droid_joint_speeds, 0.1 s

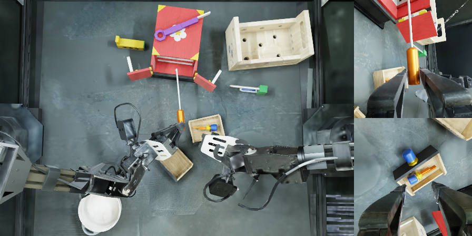R joints 8 0 36 -18 43 -52, -3 -117 84, 18 23 -96, 27 92 27, 33. L joints -17 22 27 -84 -60 -29, 36 -13 116, 69 -64 -34, 3 -44 90, 17. Camera 3 4 952, 7 -2 -100, 0 -100 2

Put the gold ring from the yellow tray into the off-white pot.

[-0.17, -0.26, 0.18, 0.15, -0.23, 0.33, 0.43, -0.02, 0.00, -0.01, -0.03, -0.01, 0.02, 1.00]
